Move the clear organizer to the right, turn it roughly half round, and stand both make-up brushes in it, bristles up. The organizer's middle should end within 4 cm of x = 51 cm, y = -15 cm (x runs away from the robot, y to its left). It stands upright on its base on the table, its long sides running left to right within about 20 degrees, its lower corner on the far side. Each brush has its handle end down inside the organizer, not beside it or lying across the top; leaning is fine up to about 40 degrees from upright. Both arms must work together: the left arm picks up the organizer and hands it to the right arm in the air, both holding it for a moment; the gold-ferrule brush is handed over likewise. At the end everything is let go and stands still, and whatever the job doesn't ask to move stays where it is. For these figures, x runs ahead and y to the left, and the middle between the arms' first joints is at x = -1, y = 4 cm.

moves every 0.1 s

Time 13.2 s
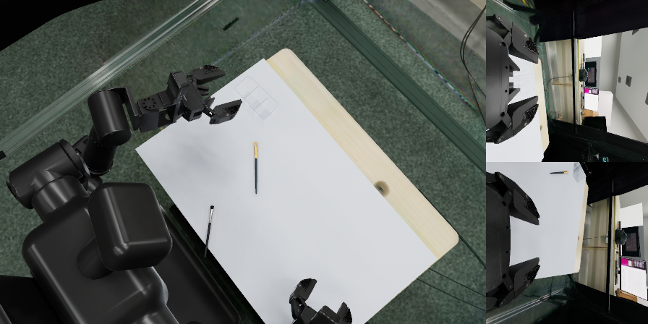C574 R557811252550560563578501438082e460795180 L497776379585528544547497412082e390803321

L501502501500502502500
L502504501501505503500
L503507504502509506500e486488535
L503511505502513509500e482482547
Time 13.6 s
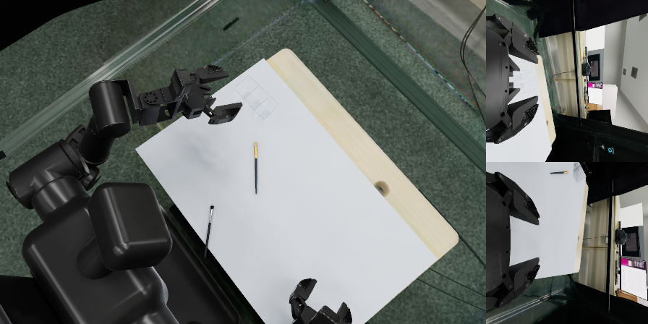C574 R557811252550560563578501438082e460795180 L498778378587532537539500408082e388801328

L502511509503514511500
L503511507503515511500
L504510506503515511500
L504511506503515511500
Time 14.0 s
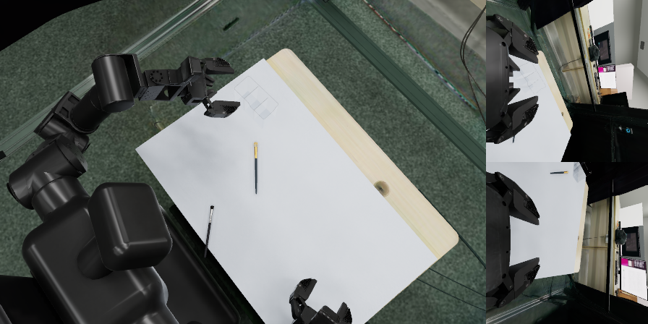C574 R557811252550560563578501438082e460795180 L500784380587547516514508401082e381788350

L504511506503516511500e483456546
L504513506502516511500e486453543
L503514507503515511500
L504515506503515511500
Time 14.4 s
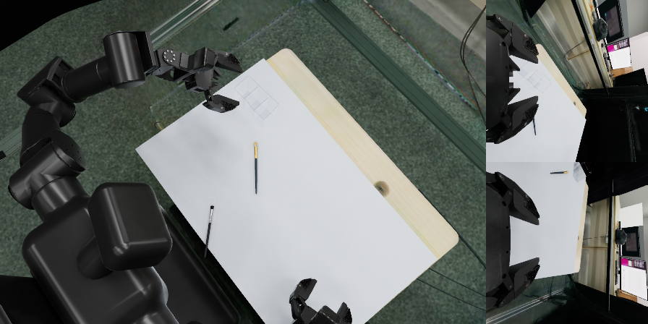C574 R557811252550560563578501438082e460795180 L501788381582558500492511401082e377773364

L504514506503515512500
L504514508503515511500
L504511507503515511500
L503511506503515511500
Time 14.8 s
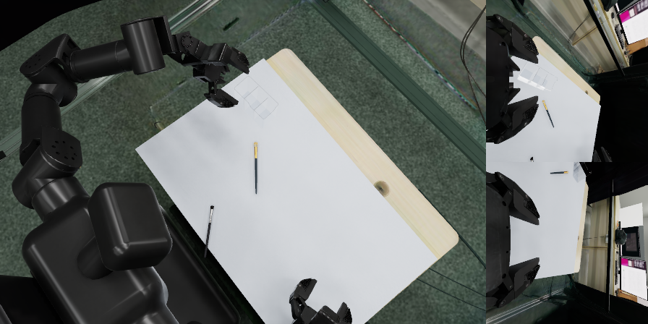C574 R557811252550560563578501438082e460795180 L503794383569570484467511406082e382760373

L504508505503516510500
L503508506503515511500
L504506504503515511500
L504505503503516510500
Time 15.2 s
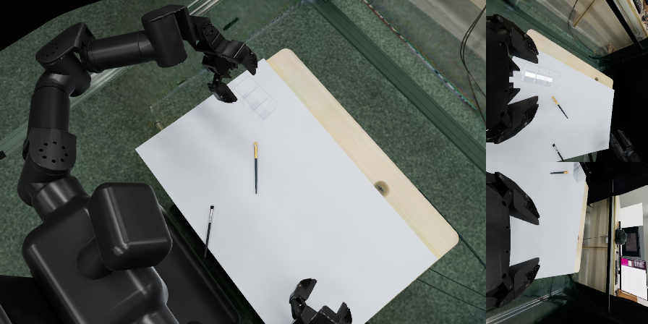C574 R557811252550560563578501438082e460795180 L504798384550582471442506419082e394754377

L503504503503515510500
L503505504503514510500
L504504503502510507500
L503504503501507505500
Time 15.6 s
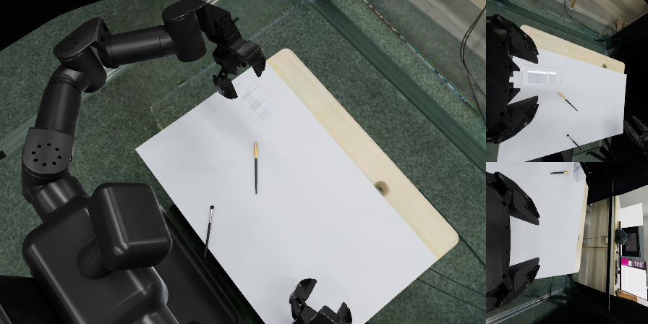C574 R557811252550560563578501438082e460795180 L504800385535588466429501430082e404750378

L501502502500503502500
hold
hold
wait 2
L503505501
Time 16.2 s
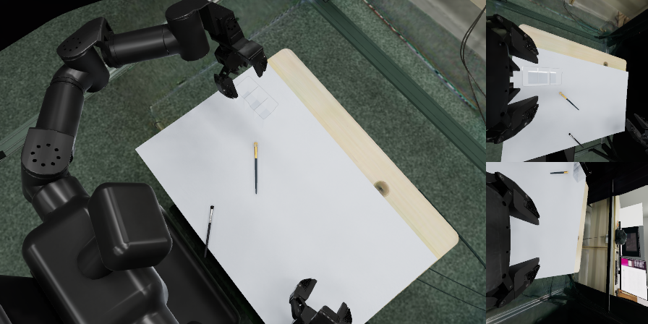C574 R557811252550560563578501438082e460795180 L505801386532588466427500432082e406750378

L507511501
L510518498
L511522497501501501500
L509523494
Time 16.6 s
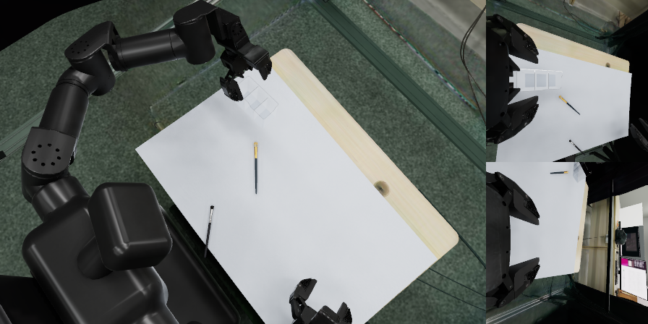C574 R557811252550560563578501438082e460795180 L508806386532589466427501432082e409752377

L508522491
L506520492
L505519492
L504515494
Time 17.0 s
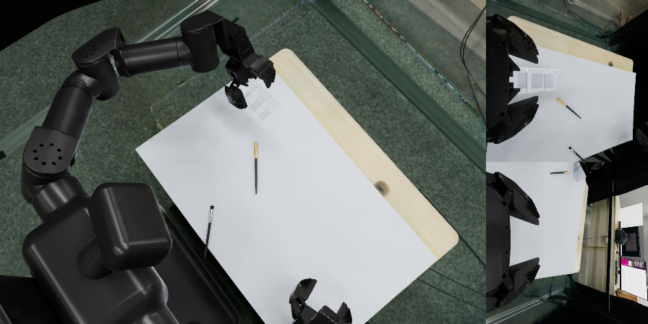C574 R557811252550560563578501438082e460795180 L511814383532589467427501432082e412755375

L503512494
L502507497500500500463
L501504498500500500463
L500502499500500500466
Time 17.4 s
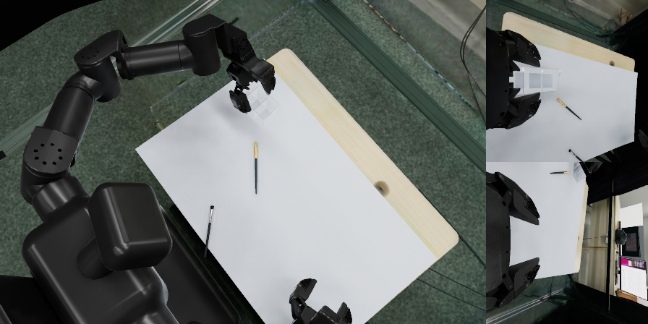C574 R557811252550560563578501438082e460795180 L512817382532589467427501432064e412757375

L500501499500500500478
L500501499500500500484
L500501499500500500484
L500501499499500500484
L500486499
L500471499
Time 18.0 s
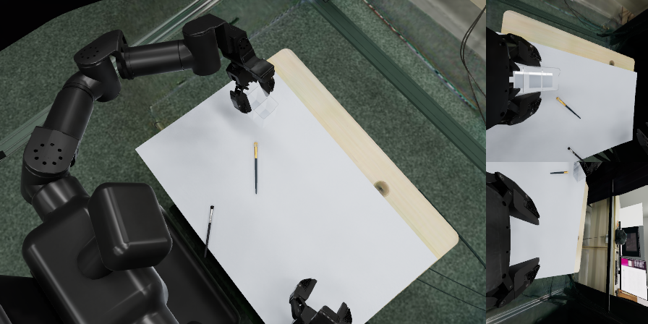C574 R557811252550560563578501438082e460795180 L511814381531589466427499431062e412756375

L502475501
L502488503
L500497501
L500498500
hold
L500498500
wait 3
R497499513500500498500 L503498499499498500490
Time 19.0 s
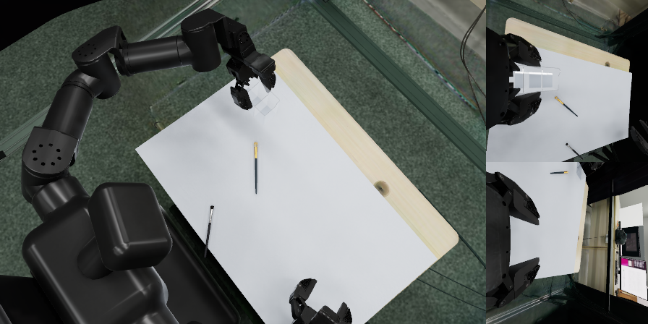C574 R557811252550560562578500437082e460795180 L512810382532588466428500431062e413754376

R495498525500500497500 L505496498498496499490
R491497536501499495500 L512492495496492497490
R492497537501499492500 L515491493494488495490
R489498539501498491500e491498498 L516491491492486495490
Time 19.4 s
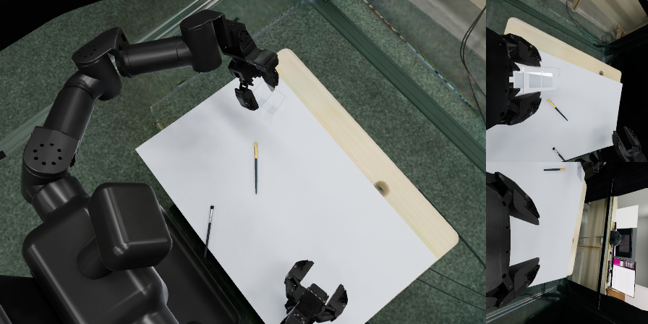C574 R556810265557554562577492437082e458797184 L517806380541584465438498422062e413756375

R488499538501498491500e495496494 L516491491491485495490
R488499537501498491500 L517490491492485495490
R489501537501498491500 L516491491492485495490
R488501538500498491500 L516490491491485495490
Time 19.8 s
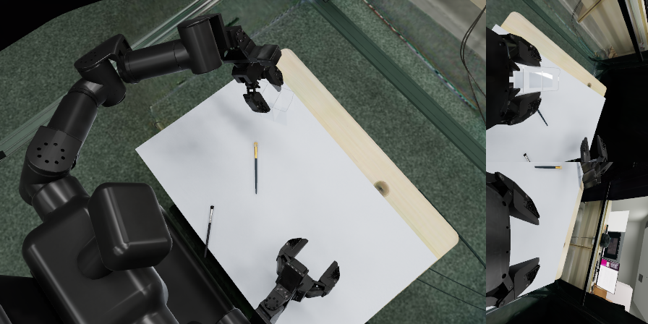C574 R553808279564544563575481437082e458797183 L523802378554577467457492410062e414761373

R488501538500498491500 L515490491491485495490
R488499539501498491500e515502501 L516490491491485495490
R489500538501498491500e518503503 L516490490491485495490
R489500538500498491500 L516490491491485494490
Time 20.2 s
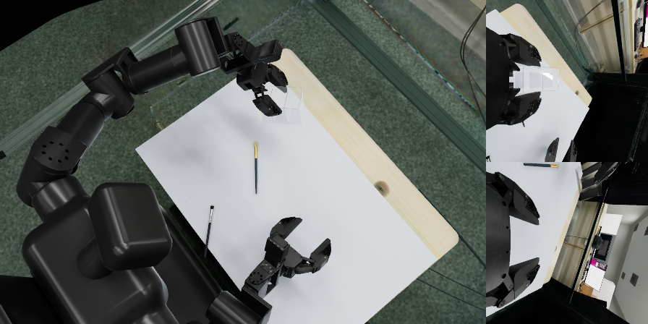C574 R550807294569535564572471437082e462798185 L530798375566569473478483404062e418768367

R489500538500498491500 L516490491491486494490
R489499539501498491500 L516490491491485495490
R490499538501499491500 L517489490491485495490
R490499538500499491500e518506518 L517488490490485494490
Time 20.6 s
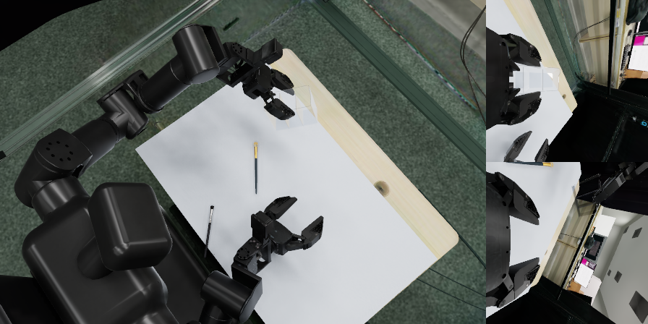C574 R547807306572525564568462438082e466800191 L535794372575563480495474403062e425777358

R490499538500498491500e520505519 L516489492491485494490
R491498538500498490500 L514491493491485494490e508514479
R490499537500499490500 L512492493490485494490
R489500537501499491500 L510494494490485495490
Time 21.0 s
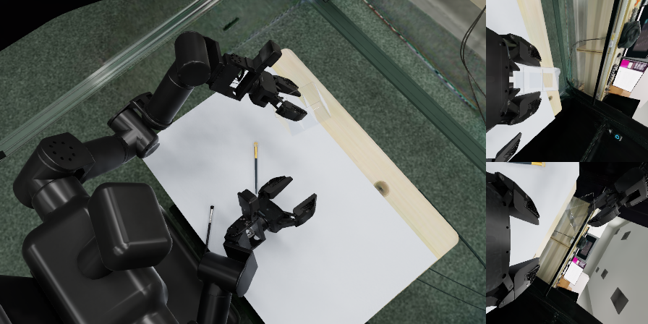C574 R544805323575513565562452438082e473803201 L542790370584554493517462409062e431784345

R490500537501499491500e517502525 L509494493490485495490
R491499537500499490500e520501526 L508494495490485494490
R492497538500498489500 L508496494491485494490
R492495535500498490500 L505500496491485495490
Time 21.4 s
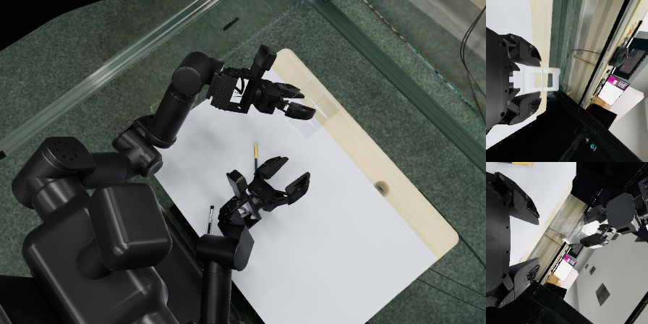C574 R541804337575501566555444438082e479803212 L545787369588547507533449421062e432790335

R493494532500499490500 L505501493491486496490
R495488526500499490500 L505500493491487496490
R496486521500499491500e521495517 L505500493492487496490
R499484515500500493500e522494514 L504501494494491497490e488508493
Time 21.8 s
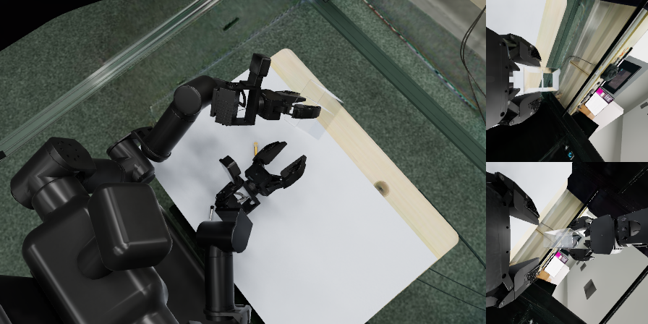C574 R539799347575491566548438438082e484802221 L547786368588543519544438435062e427795330

R499485514500499494500 L505501492496495498490e492504498
R504490513 L502501497499497500490
R510496512 L500501497
R509498509e515494509 Le490499513
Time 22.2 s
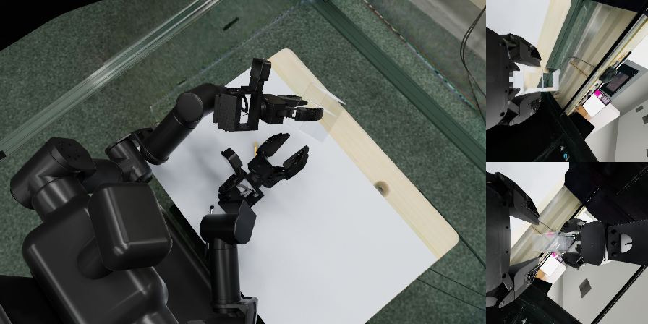C574 R541796351574488567546436438082e487801225 L548786367588542522546436438062e425795329

R508499506e516494507 Le487498518
R506497506 L500503500
R506499506 L501502498
R506500506
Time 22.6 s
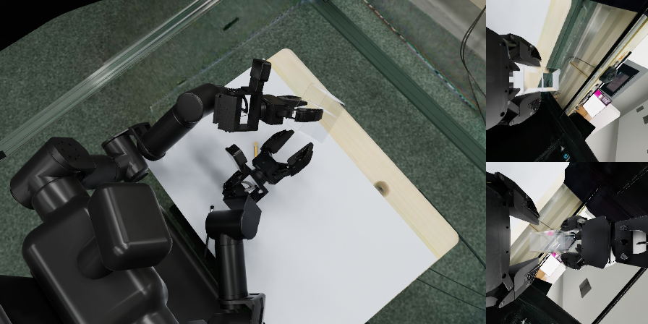C574 R544795354574488567545436438082e492799227 L548786367588542522546436438062e422795333

R504499505e511495505 Le486495521
R505498504e513494505 Le483494526
R505498505 L499503501
R505500504 L500502499
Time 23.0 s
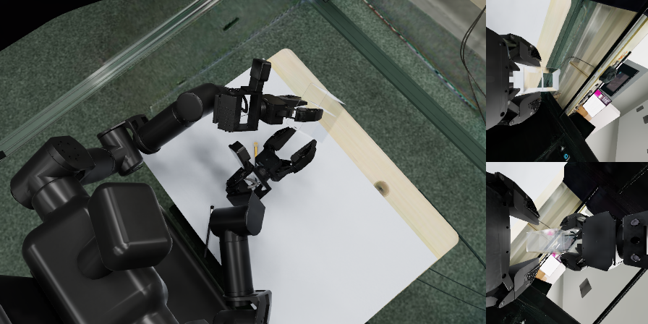C574 R546795356574488566545436438082e495798229 L548786367588542522546437438062e419794338

R502500503500500500463
R500499502500500500463e505497502 Le491496514
R500500501500500500467e505498501 Le492496513
R500500500499500500480
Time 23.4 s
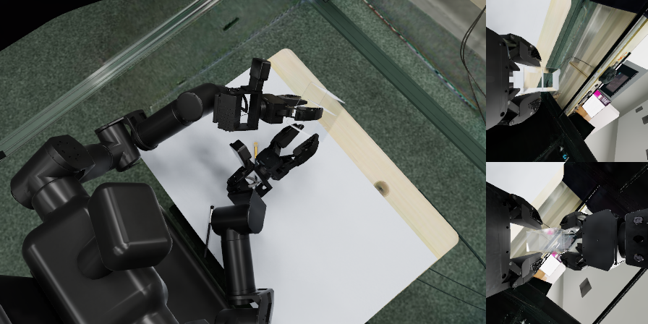C574 R547794356574488566545436438060e497797230 L548786368588542522546436438062e418793341

R499501500499500500486
R499501501500500500486
R499501501500500500486
hold
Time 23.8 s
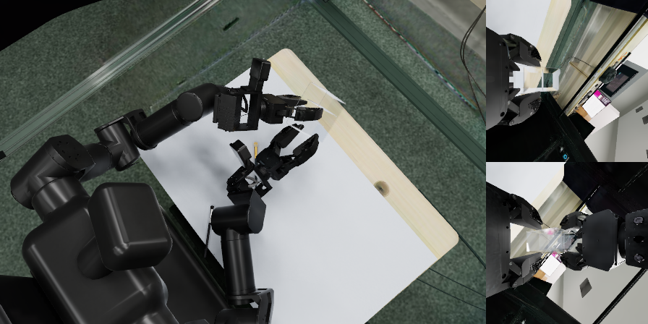C574 R547795356574488566545436438060e497797230 L548786368588542522546436438062e417793341

hold
hold
hold
L500499499500500500521
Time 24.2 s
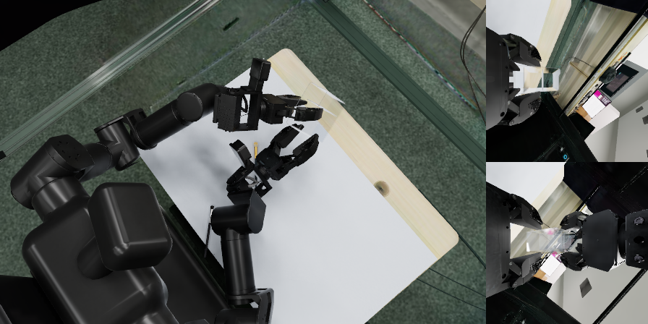C574 R547795356574488566545436438060e497797230 L548786368588543522546437438062e417793342

L500499499500500500521
L500499499500501499518
Re509496499 L500499502500500499509e493495512
R510506495e512495494 L491497502e487496514
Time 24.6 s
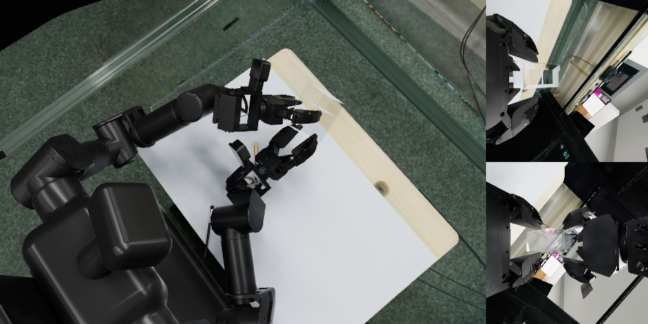C574 R546796356574489566546436438060e498796229 L548785367588542521545436438082e415792343

R519511490 L484494499
R520515478499499501490 L475493494500500500460
R518511470 L468496493499499500460
R515506467499496504490 L469508494498498502460
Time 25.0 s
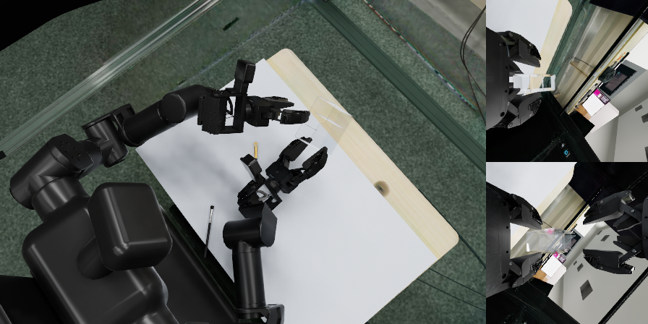C574 R553801347572491569548435441060e503795219 L538783364588542522546436438057e408794344

R511504468499492506490 L474519495497498504471
R513501465498490507490 L476525495496496508488
R512502466497489508490 L476525494494494511500
R513500466498489508490 L479524488493494511500
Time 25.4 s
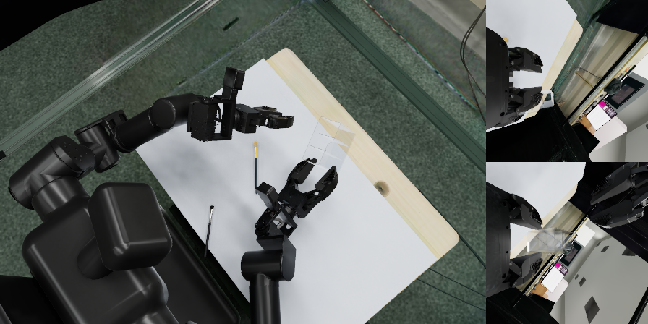C574 R558805334561502580564439453060e509788199 L527792362580555525558440446036e403796340

R512500467498489508490 L481523483493494511500
R513501465497489508490 L483523475493494512500
R513501466497489508490 L486522471492493512500e503502494
R514501466498489508490e505472466 L488521469492494511500e503501498
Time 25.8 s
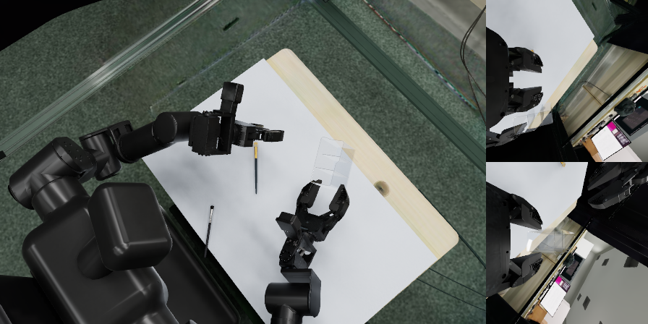C574 R561806321544513589579446470060e514776182 L520801353566571527574447459036e405797337

R515502466498489508490e503473471 L487521470494495511500
R517504465497490508490 L487520472494495511500
R517503466496490508490 L488521471494495510500e496452580
R515502470497490508490 L485522479497496511500
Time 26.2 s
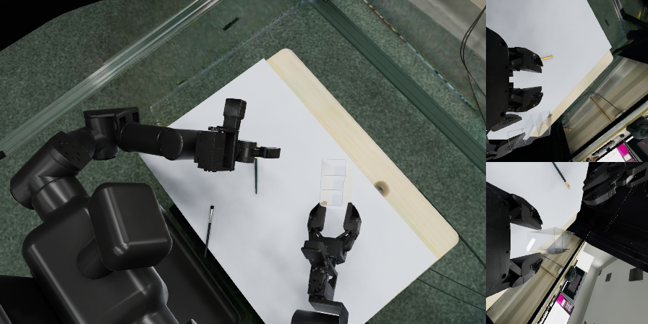C574 R565809308524523594589456488060e516766173 L516808342554581524583454470036e407789350

R515501473497490508490 L483523480497496512500e522432567
R513502477497490508490 L485519487498496511500e529441544
R514501480497490507490 L489514490498496509500
R512503486498490507490 L492514494497495509500
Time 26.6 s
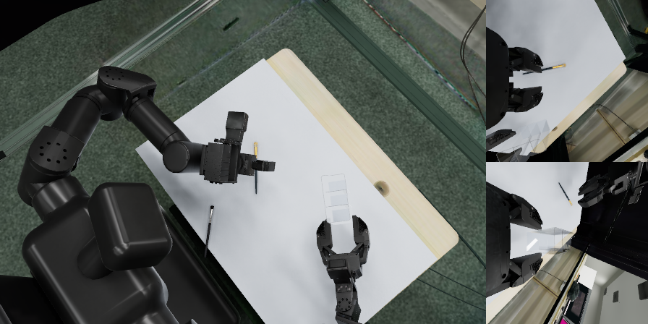C574 R567812299503531595594467508060e518763173 L511815334540589522591465477036e417768367

R513505489498490508490 L493515494496494510500e526472508
R509506495498490509490 L495514499497494510500e523476505
R509506498497491508490 L496512502497495509500
R507504500498491508490 L497512503496494508500
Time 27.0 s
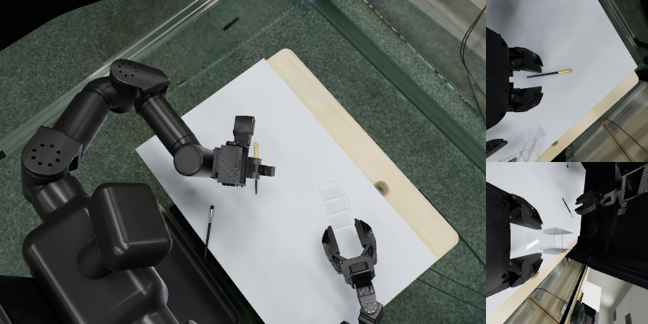C574 R567816296484535592594478524060e520766179 L510819332528594519595475483036e425761368

R508504500498490508490 L496512503496493509500e514488499
R508503500497490508490 L497510504496493510500e517484500
R508501501497490508490 L498508505495493510500
R509498501499496505490e506506523 L499505506497495506500
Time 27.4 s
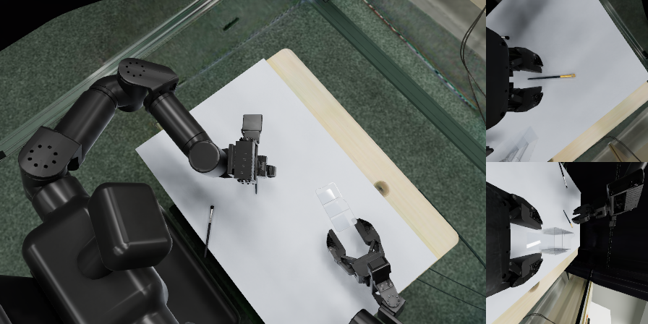C574 R567819296463537585590492543060e525771194 L509823332513598514599488492036e432757367

R508499502500497504490 L499505505497494506500e510487500
R505499500499493506490 L497507504496493510500e515484498
R507500502499494505490 L498506507498494508500
R509500502500498503490 L498507506498495505500
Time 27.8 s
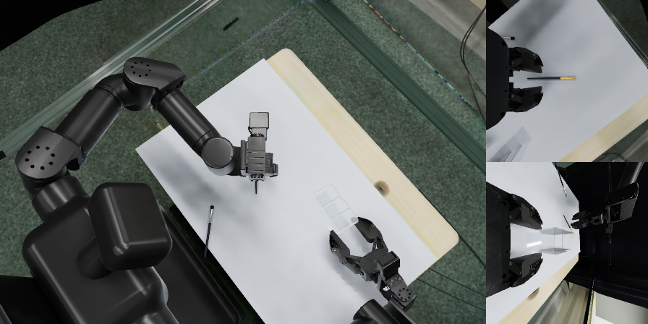C574 R567821295452536580586499551060e527772204 L509824332504599510600497497036e436753366

R507499501 L497506504499497503500
R505497501 L498504504e502492502
R504496501 L497503504e501492503
R504496501 L497502506
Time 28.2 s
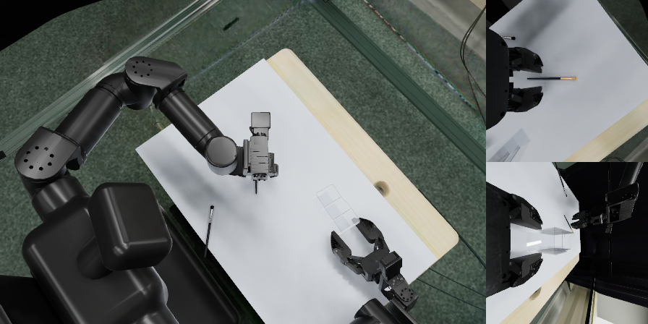C574 R568822295452536580586501551060e527772207 L509825331501600509600499498036e437752366

R503496502 L497502505
R503495502 L497503505
R502496502 L497502504
R501498501 L498502502
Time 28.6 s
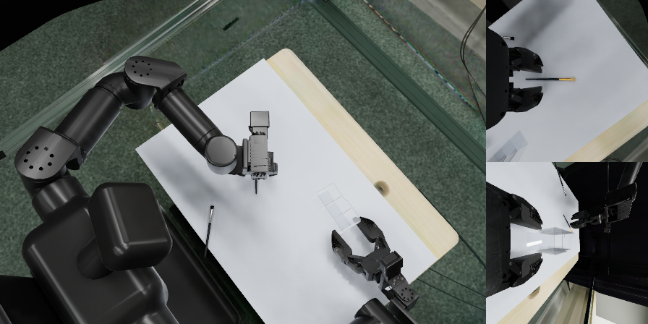C574 R569821296452535580586500551060e528772207 L509826332501600509600499500036e437752366

hold
hold
R501502500
R500505500
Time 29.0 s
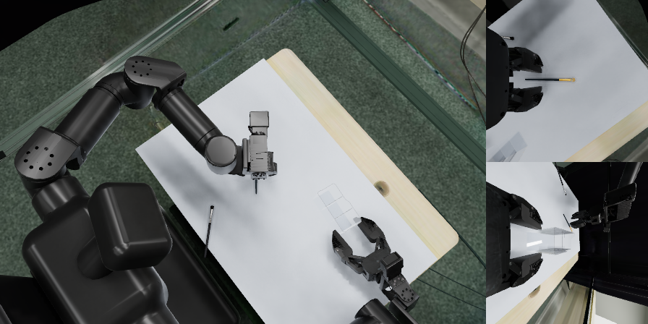C574 R569821295453535581586500551060e528772207 L509826333501600509600499500036e437752366

R500506500
R499506500
R500506500
R499507500
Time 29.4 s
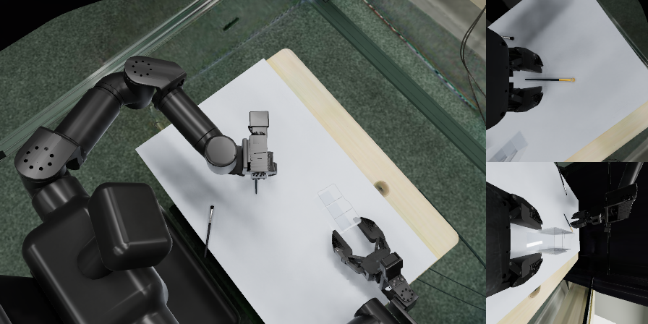C574 R569822296452534581586499551060e528772210 L509826333501600509600499500036e437752366

R500500500500500500490
R500500500
hold
hold
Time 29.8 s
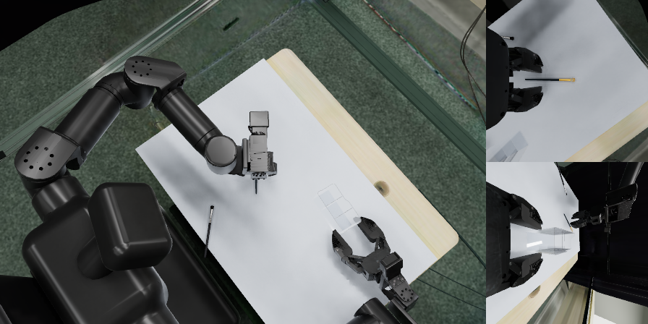C574 R569822296452534581586499551060e528772210 L509826333501600509600499500036e437752366

R500501500500500500523
R500501500500500500523
R500501500500500500520
R500500499500500500510
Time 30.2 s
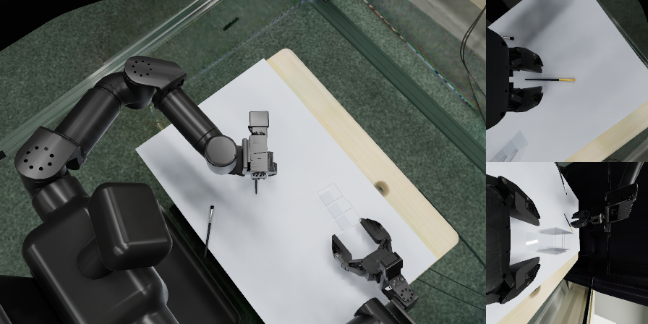C574 R569822296453534581586499551081e528772209 L509826333501600509600499500036e437752366

R504491493
R508483486
R512471482
R510463482
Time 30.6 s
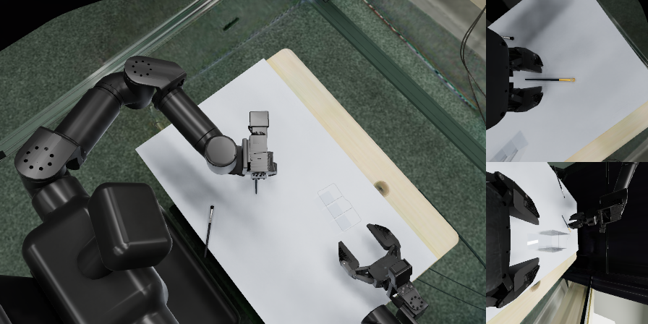C574 R572816291453534581586500551083e529770205 L509826333501600509600499500036e437752366

R508459485
R506459488
R502476494
R501491498
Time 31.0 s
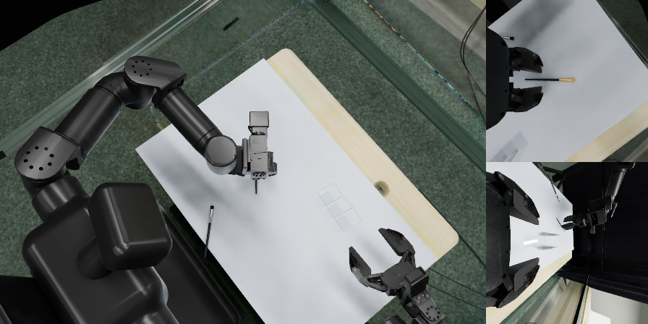C574 R575801286453534581586498551083e530764196 L509826333501600509600499500036e437752366

hold
hold
hold
L500502499500500500480
L500505499500500500481
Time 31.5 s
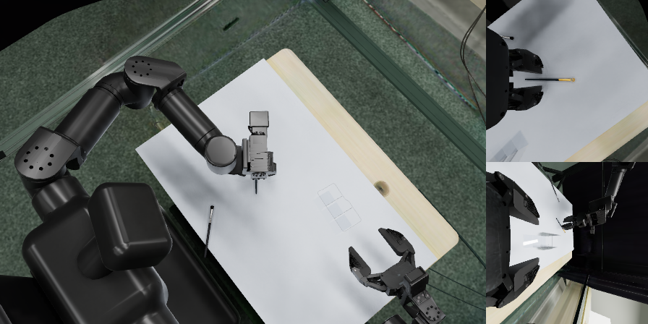C574 R575801286453534581586499551083e530764196 L509826333501600509600499500032e437752366

L500506498500500501485
L499507498500500501494e506490500
L500507498e505489501
L500505501
